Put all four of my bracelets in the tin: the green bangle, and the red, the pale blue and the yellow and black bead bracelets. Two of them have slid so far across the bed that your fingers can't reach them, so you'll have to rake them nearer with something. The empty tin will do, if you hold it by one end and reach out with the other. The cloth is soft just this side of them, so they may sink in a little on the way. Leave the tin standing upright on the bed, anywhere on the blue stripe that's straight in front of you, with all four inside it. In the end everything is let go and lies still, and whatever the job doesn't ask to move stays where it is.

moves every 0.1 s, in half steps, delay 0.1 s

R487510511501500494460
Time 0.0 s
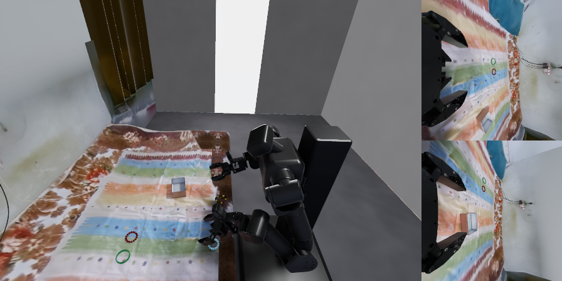C533 R492737511405527488488503599082e637712522 L482733401418555516519501598083e601726371

R472518521502500488460
R437530548507498479460e408552572
R413544566508498468465e357564593
R397550587513498464482
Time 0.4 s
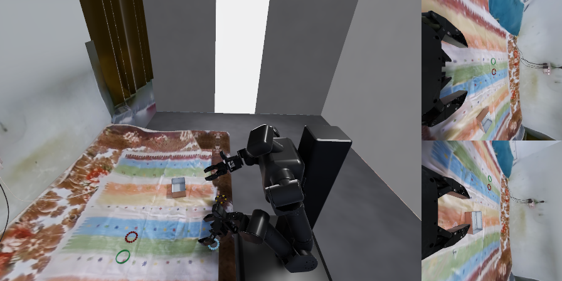C533 R483747518412545488487502599039e621718530 L482733401418555516519501598083e601726371

R391550586511498463491
R390550588512500461500
R391552581511500460500
R407548565508498465500
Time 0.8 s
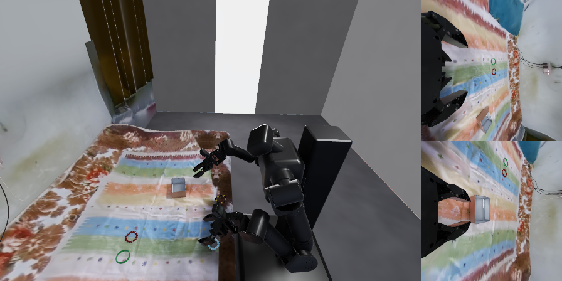C533 R462759535429570492486498599031e586723543 L482733401418555516519501598083e601726371

R421542557508498470500
R449532538504500480500
R467520523502500488500
R488514509501500494500e476480514
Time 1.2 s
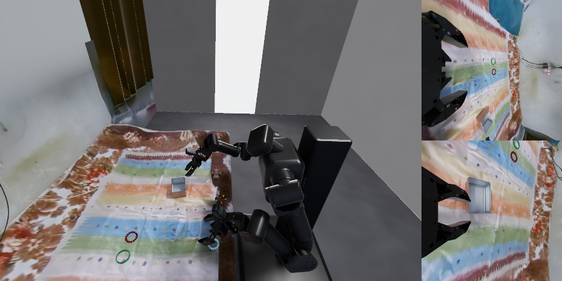C533 R451765543440580493485497599031e565716549 L482733401418555516519501598083e601726371

R495502504e491488511
hold
hold
hold
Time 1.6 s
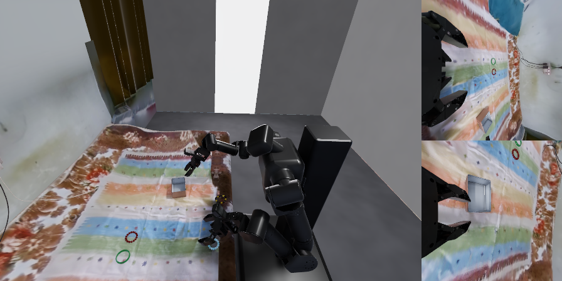C533 R450766544441580494485497599031e562714551 L482733401418555516519501598083e601726371

R488514500496496498500
R477524501493494496500
R469534506493496496500
R465538506495496497500
R469544503496496495500
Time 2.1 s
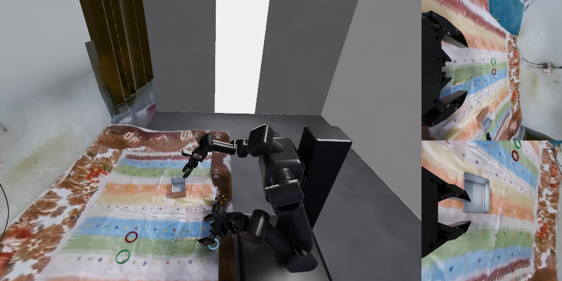C533 R444771544443581487481502598031e558711551 L482733401418555516519501598083e601726371

R470542501
R474536497
R480532491
R487520495
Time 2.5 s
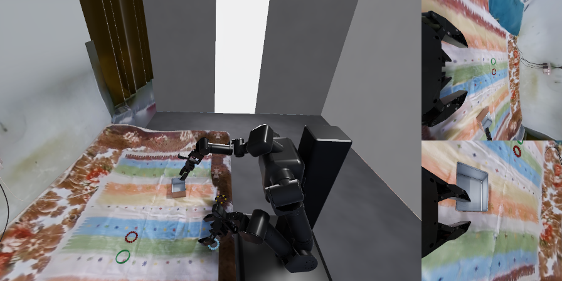C533 R439779544444582487481503598031e553710549 L482733401418555516519501598083e601726371

R493512496
R496506498
R497502496
hold
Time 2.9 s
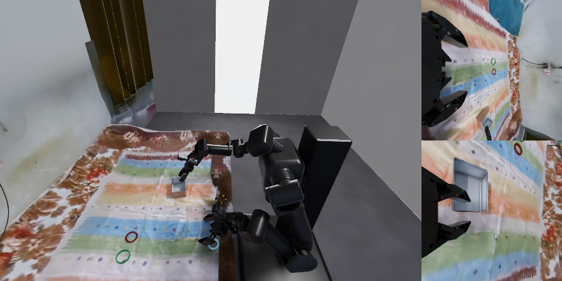C533 R438780544444582486481503598031e551710548 L482733401418555516519501598083e601726371

hold
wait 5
R500500500499498502470
R500500500499500502470
R503502504500500500479
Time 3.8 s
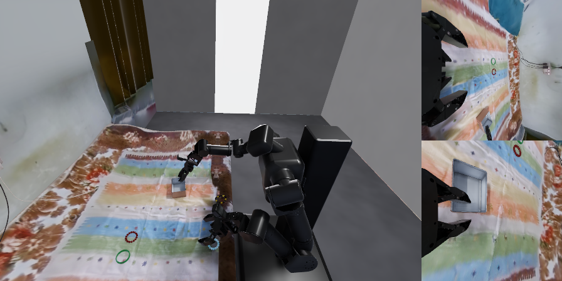C533 R438780543443581486480503598004e551710548 L482733401418555516519501598083e601726371

hold
R501480498
R499462497
R499440456499490502500
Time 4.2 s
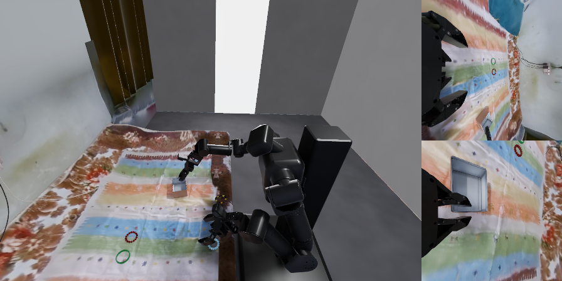C533 R439778543444582486480504598003e551710548 L482733401418555516519501598083e601726371

R500430418501482503498
R501452379501476503498
R505480363501472503498
R511498355502470501498
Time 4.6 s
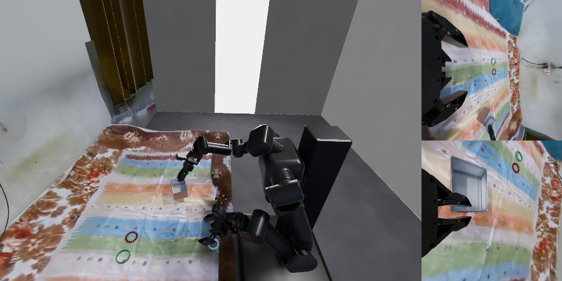C533 R440769522447582478466503594003e549710546 L482733401418555516519501598083e601726371

R509498359502470501498
R508500358501470503498
R509504359501472503498
R509512380502478501498
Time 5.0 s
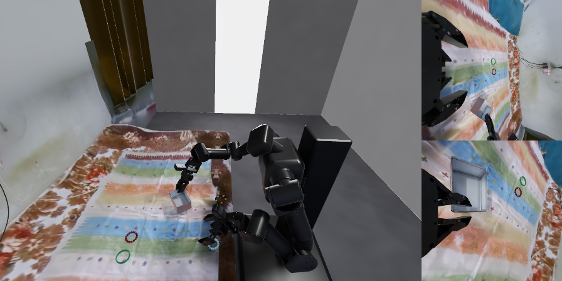C533 R442770494451582469448501585003e545711539 L482733401418555516519501598083e601726371

R506516398502482501498
R503518437502490501498
R503516461500494500498
R499508486
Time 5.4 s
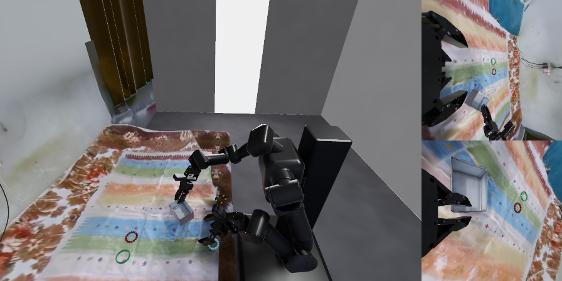C533 R443774480454582466441500581003e542712533 L482733401418555516519501598083e601726371

R498500495
R496496498
R497498496
R497498496
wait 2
R498504499
R498512499
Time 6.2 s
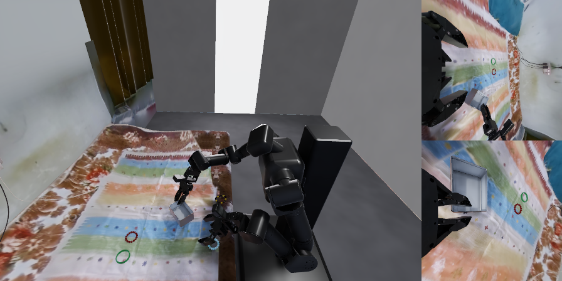C533 R443774479454582465440500580003e542712532 L482733401418555516519501598083e601726371

R500514500
R500514500
R500514500
R503512499
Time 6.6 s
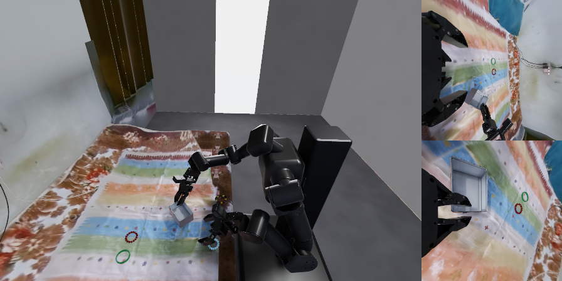C533 R442776479454582466440500580003e542712532 L482733401418555516519501598083e601726371

R503510499
R503508499
R503508499
R501508498
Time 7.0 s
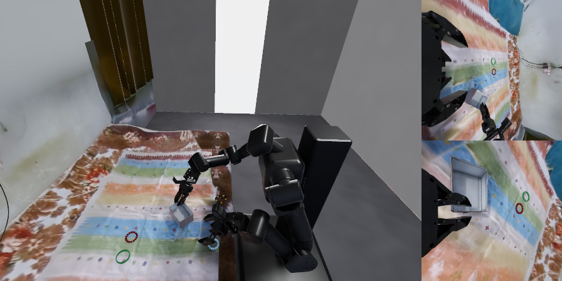C533 R442778479454582465440500580003e542713532 L482733401418555516519501598083e601726371

R503510499
R503510499
R503510499
R503510499
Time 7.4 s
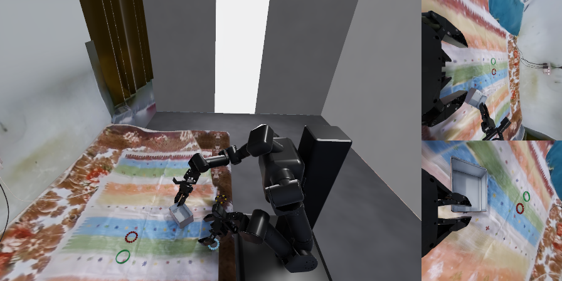C533 R442779479454582466440500580003e543713532 L482733401418555516519501598083e601726371

R503508499
R503508499
R503510499
R503512499e500496509
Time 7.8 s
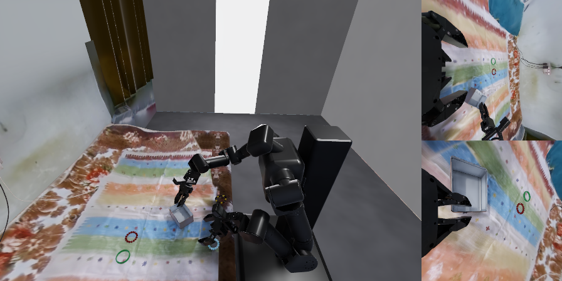C533 R442780479454581465440500580003e543713532 L482733401418555516519501598083e601726371

R504514502e500496509
R503514506
R500500500500500500498
R500500500
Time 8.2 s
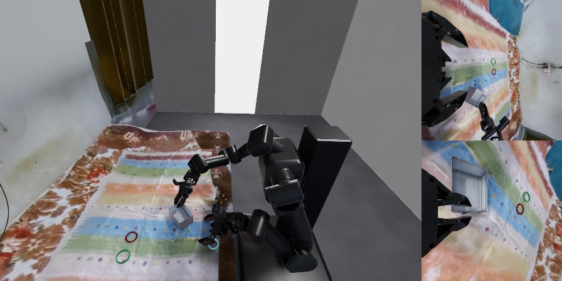C533 R442780478454581464440501580003e542712532 L482733401418555516519501598083e601726371

hold
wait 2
R502500501500500500528 L497508514499506497460
R502498501500500500528 L495518529497510496460
R504482505500500500523 L488536564494522490460
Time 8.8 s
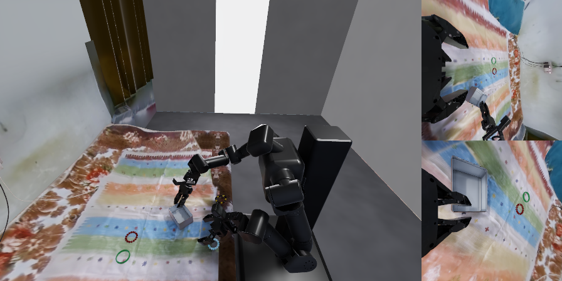C533 R442780478454581464440501580021e542712533 L482735403420557518523501597065e596726369

R509468509500500500510 L482554591490532485466e408498456
R522436522 L475556607490538485482e387494451
R537414532 L478562609489540483491
R554418551 L478562611489542483500
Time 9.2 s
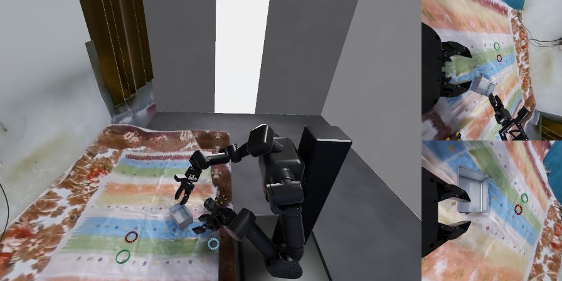C533 R447769482455582464440501580030e546712538 L478747423433567531546504589032e579725364

R570434564 L478558611491542484500e371478493
R583452573 L476560606488540484500
R583452573 L478560607488540484500
R583454573e573478575 L478550593489534487500
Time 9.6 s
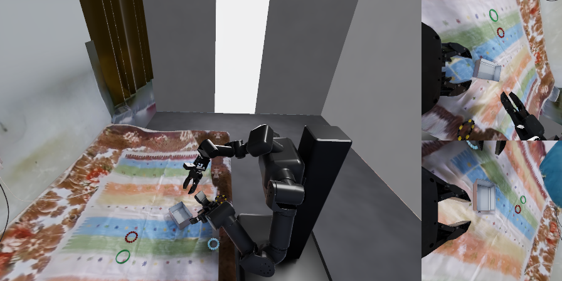C533 R463758495454581464440501580030e557710551 L475760445454577543570501572031e556721365

R582454575e577468577 L480542578491528488500e402458521
R569460570 L487528552495518493500e428462510
R559466558 L491516529495512497500
R543478538 L496510511496506498500
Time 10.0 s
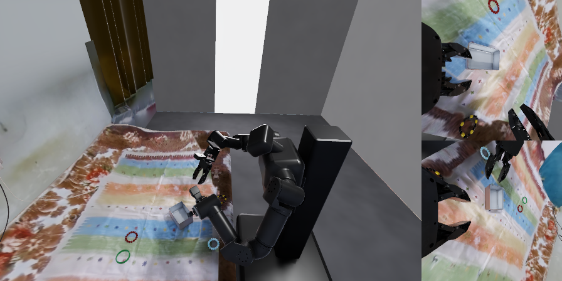C533 R478750508454581464440501580030e570706563 L472767456465582546579500561031e541715368

R525486525e527468533 L497502505
R513494509e510474524
R501498510 Le492492493
Le492492493
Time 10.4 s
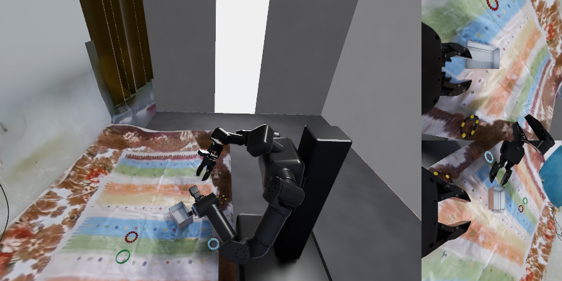C533 R481749511454581464440501580030e575702568 L472767457466582546580500560031e539714368

hold
hold
hold
hold
hold
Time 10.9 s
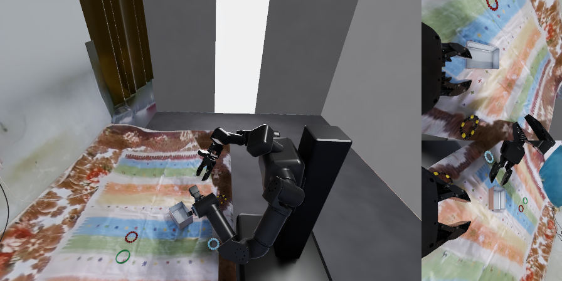C533 R481749511454581464440501580030e575702568 L472767457466582546580500560031e538713368

hold
L494510503
L486522508500502500500
L483532511500504500500
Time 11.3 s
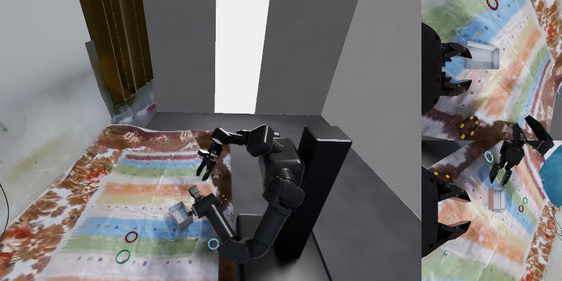C533 R481749511454581464440501580030e575702568 L471769458466582546580500560031e537713368

L482534513500504500500
L485536515
L485534519499502502500
L490528518
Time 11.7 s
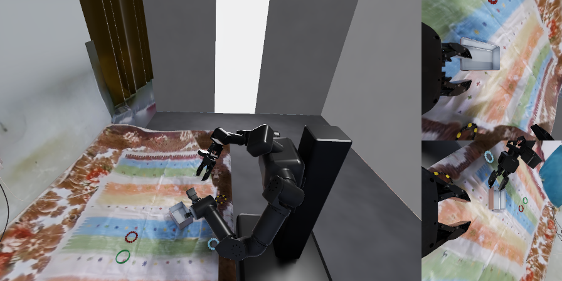C533 R481749511454581464440501580030e575702568 L467776461467582547581500558031e536712370

L492524514
L494516511
L496510507
L498502504
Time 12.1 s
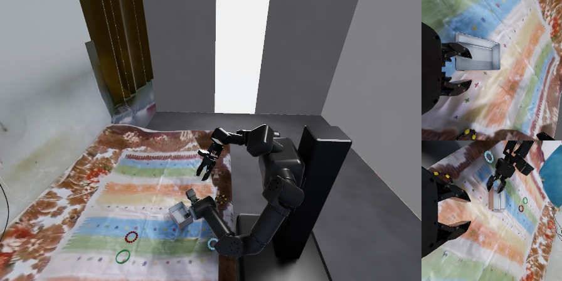C533 R481749511454581464440501580030e575702568 L466780463467582547581500558031e535713372

hold
hold
hold
L501500503500502500469
L501500503500502500469
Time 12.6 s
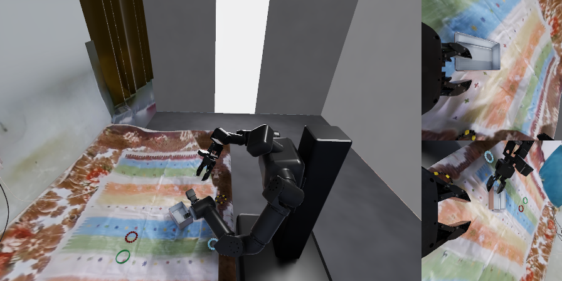C533 R481749511454581464440501580030e575702568 L466780463467582547582500558023e535712372

L499500502500500500478
L500498500500500500496
L498482499
L496466498
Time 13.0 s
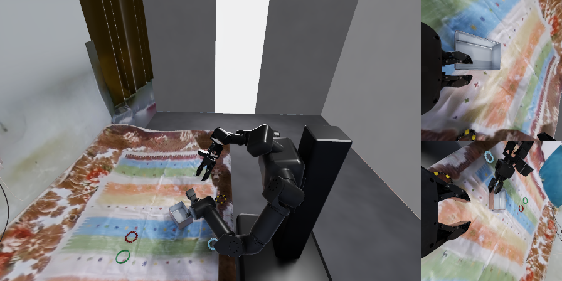C533 R481749511454581464440501580030e575702568 L466780463468582547582500557002e533711372

L463440480489504508500
L439426462478508515499
L411434446471512523499
L402460434465516526499
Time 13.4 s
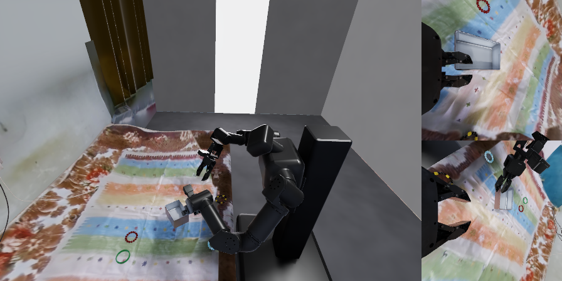C533 R481749511454581464440501580030e575702568 L456768457463585538584514552002e527704372

L395478421459516528499
L395480426459518528499
L395482426460516526499
L395484421460516526499
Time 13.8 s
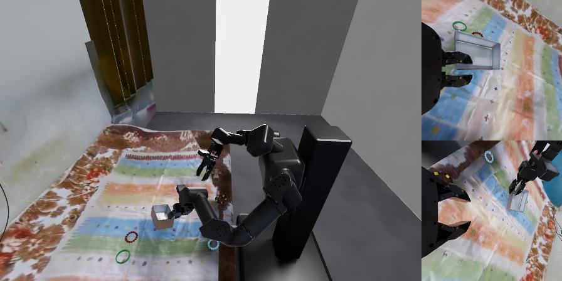C533 R481749511454581464440501580030e575702568 L435764441450584519584542534002e517691372

L396484424460516526499
L397482425458516527499
L397486425460516526499
L397490425461516524499
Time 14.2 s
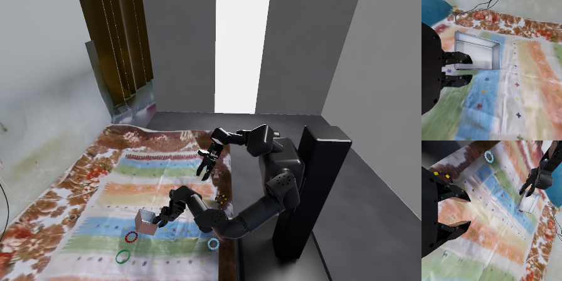C533 R481749511454581464440501580030e575702568 L414762427436577504577563509002e512683376

L412500431466512520499
L428506444472510517499
L454510463483508511499
L471510475490504506499
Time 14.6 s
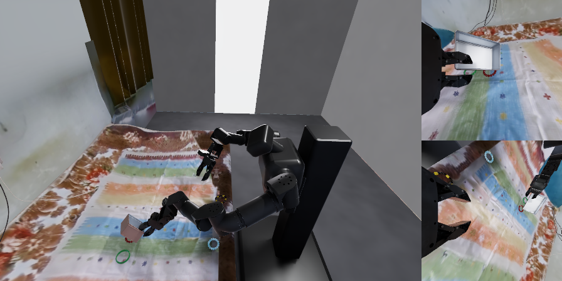C533 R481749511454581464440501580030e575702568 L399762415427568495569572491002e511682381

L488508489
L497504496
hold
hold
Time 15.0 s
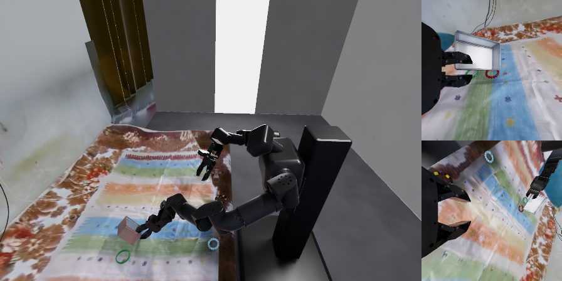C533 R481749511454581464440501580030e575702568 L398763414427568494568573489002e511683382

L501506498
L501512498
L501514498
L501510498
L499508497499500502499
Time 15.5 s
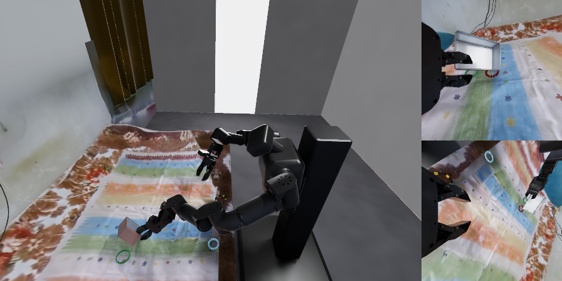C533 R481749511454581464440501580030e575702568 L398765414427568494568573489002e511684383

L499510497
L502514496
L502510496
L501510498
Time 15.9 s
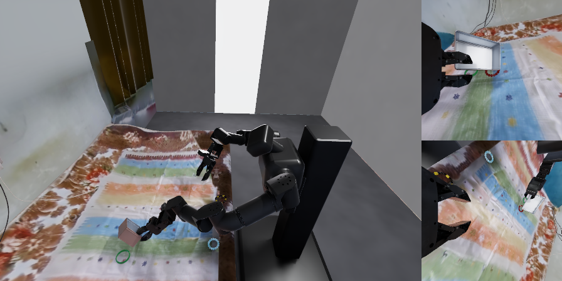C533 R481749511454581464440501580030e575702568 L398767413426567494567573489002e511685383

L501510498
L501510498
L499510497
L498510499
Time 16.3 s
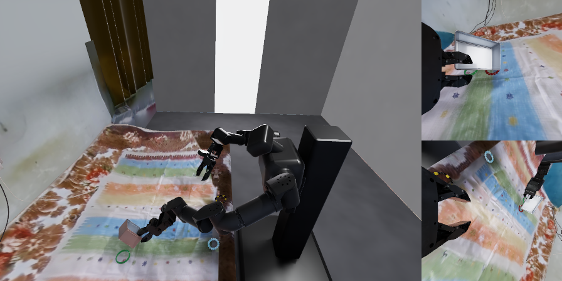C533 R481749511454581464440501580030e575702568 L398769413426567494567573489002e512686384

L500508500
L500506500
L500506500
L500506500
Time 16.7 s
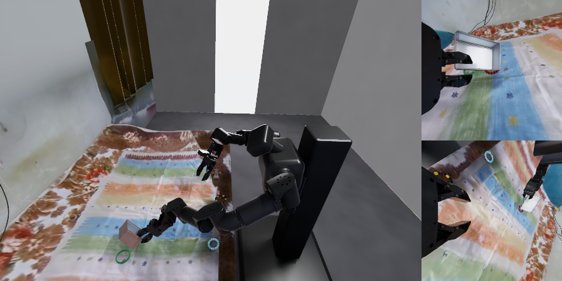C533 R481749511454581464440501580030e575702568 L398771413426567494567573489002e512687385

L500506500
L500506500
L500506500
L499506502
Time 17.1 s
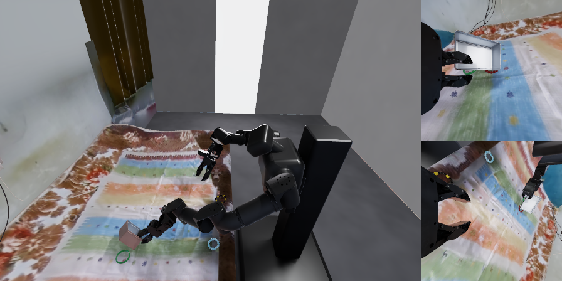C533 R481749511454581464440501580030e575702568 L398772413426567494567573488002e512687386

L500506500
L500500500
hold
hold
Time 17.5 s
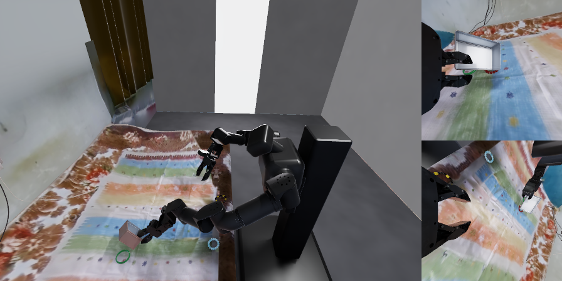C533 R481749511454581464440501580030e575702568 L398772413426567494567573488002e512687385

hold
L511500497
L522502494
L532504488
L538506485
L543510485
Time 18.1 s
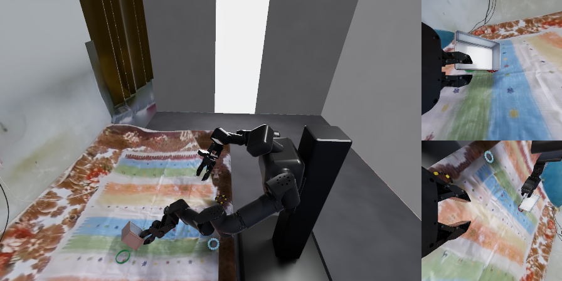C533 R481749511454581464440501580030e575702568 L404772411426567494567573488002e513687379

L544510486
L547508485
L545508484
L548510483
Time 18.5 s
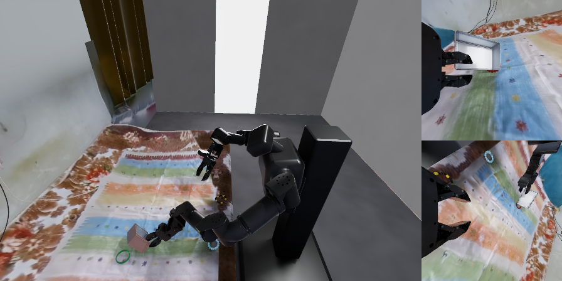C533 R481749511454581464440501580030e575702568 L413774408426567494567573488002e516687370

L551510482
L559512480
L566512479
L573510476
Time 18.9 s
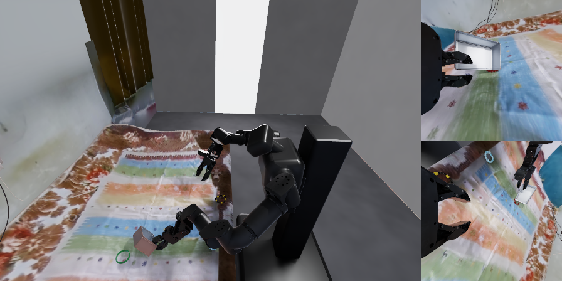C533 R481749511454581464440501580030e575702568 L423775404425566494566574488002e520688362

L575510475
L561512481
L561512481
L572512478
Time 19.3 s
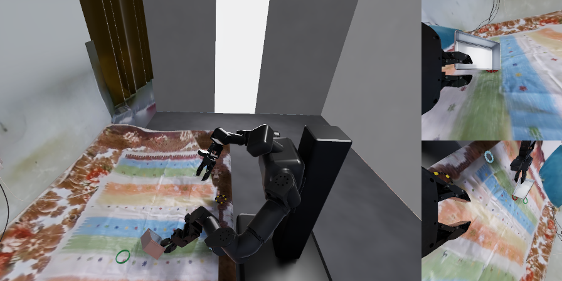C533 R481749511454581464440501580030e575702568 L435775401425566494566574488002e526688354

L565516477e535512467
L566516479e536514467
L572514478
L569514479
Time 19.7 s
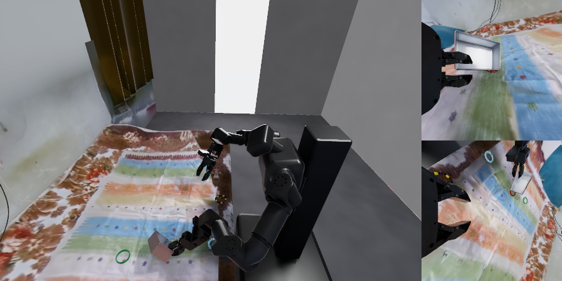C533 R481749511454581464440501580030e575702568 L447775396425566494566574489002e532689348

L542516487
L536518488
L542516487
L543516485
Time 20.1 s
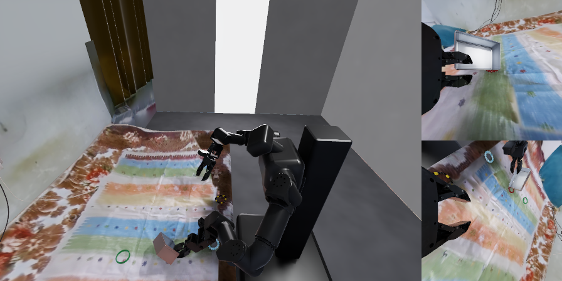C533 R481749511454581464440501580030e575702568 L453775394424565495565575489002e535689344

L537516486
L531516490
L528516490
L528518490
